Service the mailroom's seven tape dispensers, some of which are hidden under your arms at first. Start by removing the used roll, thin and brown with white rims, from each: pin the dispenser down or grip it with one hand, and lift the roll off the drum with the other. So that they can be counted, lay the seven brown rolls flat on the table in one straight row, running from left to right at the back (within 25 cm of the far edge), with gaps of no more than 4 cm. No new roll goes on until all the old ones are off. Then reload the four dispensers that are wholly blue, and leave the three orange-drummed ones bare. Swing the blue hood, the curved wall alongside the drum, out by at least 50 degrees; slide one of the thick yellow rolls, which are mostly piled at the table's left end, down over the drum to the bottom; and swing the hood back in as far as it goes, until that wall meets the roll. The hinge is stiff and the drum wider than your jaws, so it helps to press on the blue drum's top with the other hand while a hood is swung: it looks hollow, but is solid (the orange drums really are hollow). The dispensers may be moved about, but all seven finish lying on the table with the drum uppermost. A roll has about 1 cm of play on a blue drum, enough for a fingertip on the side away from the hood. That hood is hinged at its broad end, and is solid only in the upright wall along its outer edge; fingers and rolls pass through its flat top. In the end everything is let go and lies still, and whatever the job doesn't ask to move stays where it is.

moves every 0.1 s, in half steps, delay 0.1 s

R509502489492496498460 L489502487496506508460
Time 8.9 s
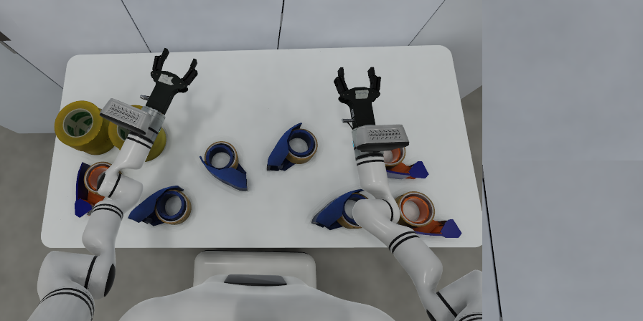C576 R560667345496500600599510504062e580637219 L456662353537497593593505463062e427634232

R519502477486492497460 L480504475493510514460
R534500464480490497466 L460506462491514523465
R535500458474486494485 L457510451486518527484
R539498454472486494494 L447508449488520529494
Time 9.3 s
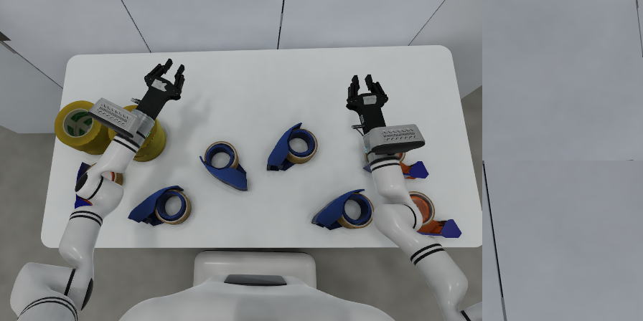C576 R564669340490513599599508509019e587634212 L452663347545507589588511454018e417632227

R539496452474484494500 L449510447488520531500
R539498452472484496500e556460461 L451510447486522531500
R541500452472484492500 L453508447486522531500
R539498452472486494500 L449508449486522531500
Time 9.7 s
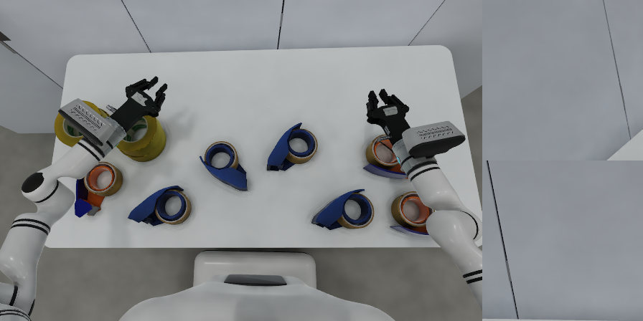C576 R572669330480533592598507519015e599627203 L443665337555525580577522440015e400621222

R539500450472484492500 L453508447486522529500
R539500450472484492500e580404509 L451508447486522529500
R541504450470484492500e569404514 L455506447486522529500
R537504450471482490500 L455506447486522529500
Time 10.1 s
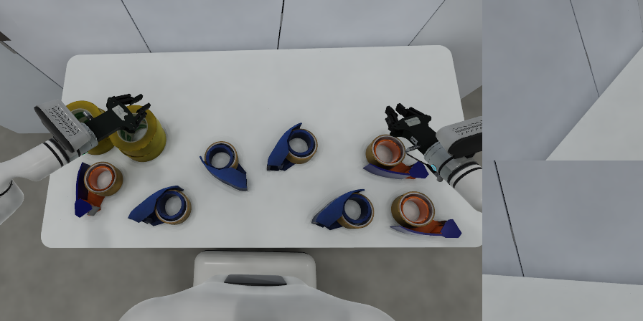C576 R580670320472552581596508527015e612613202 L433667325559545567561529426015e390607222

R539502452472484492500 L457506447486522529500
R543502453472484492500 L455506449486522529500
R545504453470484492500 L455506449486522529500
R545502455470486492500 L453506449486520529500
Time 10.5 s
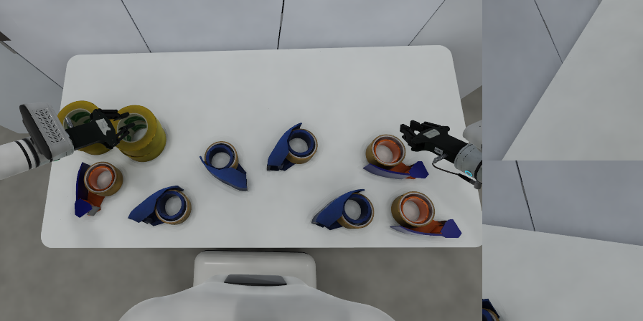C576 R587671309466569564592510538015e619600205 L425669314557563552542532415015e385595223

R543500455472486494500 L453506449486522529500
R543500453472486494500 L455504449486522527500
R541502456472488494500 L457504453486520525500
R526502474482492495500 L472502470491512517500
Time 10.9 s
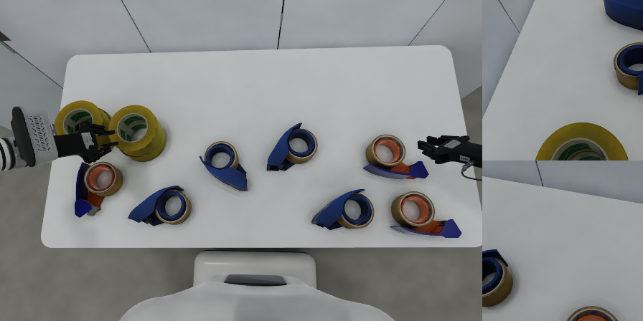C576 R595671299463582544588515545015e622592210 L416671304550578537523529407015e383585226

R521502477486492497500 L477500477493510514500
R520502473486492497500 L478504475493512514500
R521500477486494497500 L478504475493510514500
R515500481488494497500 L481502481495508512500
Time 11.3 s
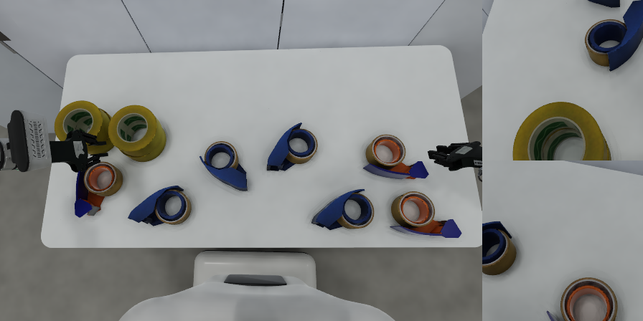C576 R600672294463587533586518548015e622588215 L411671298544585528512525404015e383580227

R511500491492498498500 L491500487498506506500
R509500491494496498500 L493500490498504506500
R509502489494496500500 L491500489496504506500
R511502489494498500500 L491500489496506506500
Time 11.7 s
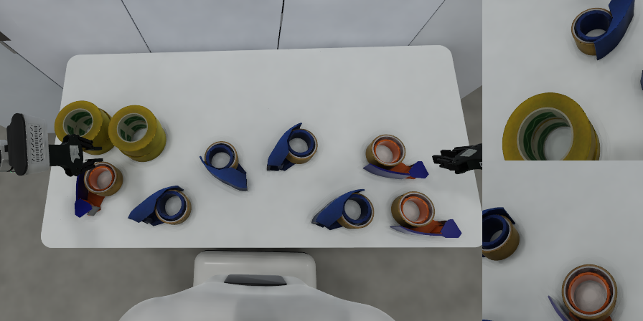C576 R602672292464589527585519550015e622587218 L408672295540588525508524403015e383578227

R509500489494498500500 L489502489498506506500
R507500488494496498500 L489502487498504508500
R506500492494496498500 L491500489498504506500
R504500494 L496500496
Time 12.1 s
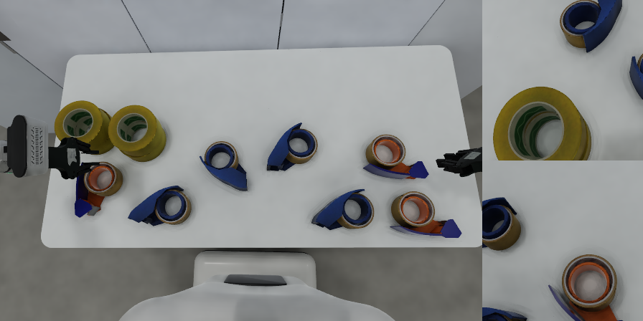C576 R603672289464590523584521551015e622587220 L406672293537590521503522402015e383577227

R504500498
hold
hold
hold
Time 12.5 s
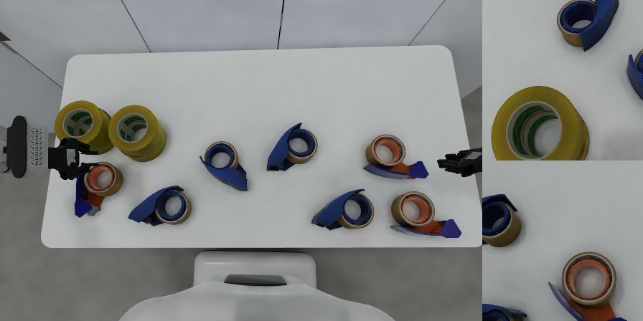C576 R604672289464591522583521551015e621586221 L406672293537590521502522402015e383576227

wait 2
L507498486496492500500
L514496473494482500500
L525500457490476499500
L529504448488472501500
L531508446488472501500
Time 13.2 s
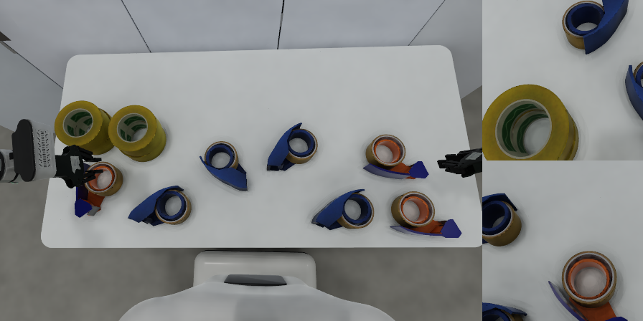C576 R604672289464591522583521551015e621586221 L410672287534592521518516403015e382571223

L529512444488470501500
L529520446488468499500
L529522450490472499500
L518514469494484500500
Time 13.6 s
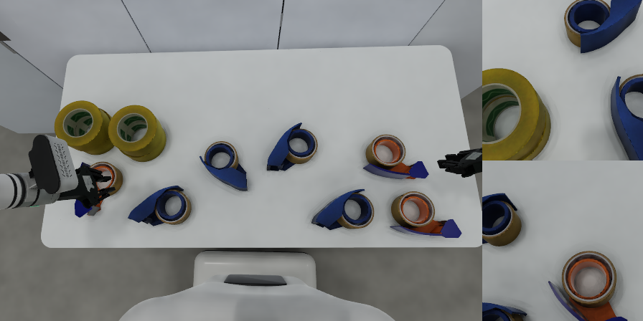C576 R604672289464591522583521551015e621586221 L416675277529593521541507409015e383564219

L515512477496488500500
L515514481494484500500
L520514475494488500500
L515510485496490500500
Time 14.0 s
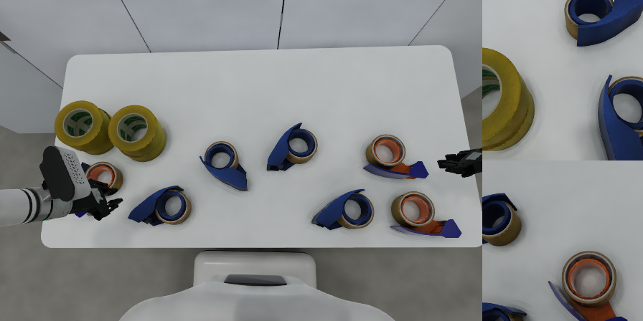C576 R604672289464591522583521551015e621586221 L419679271527594519551503414015e383562220

L509506491498494500500
L506504494500494500500
L509506491498494500500
L511508489496494500500
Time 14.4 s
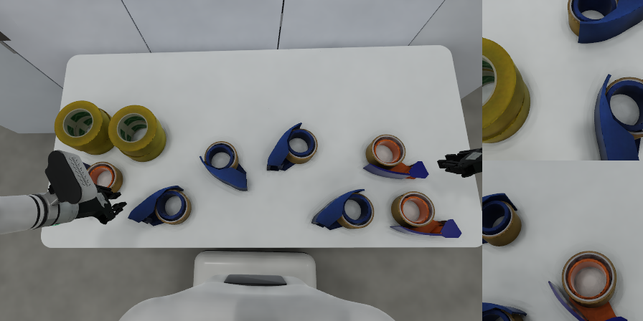C576 R604672289464591522583521551015e621586221 L420680269525595519556502417015e383561221

L511508491498494500500
L513508491498494500500
L510506493
L508500498
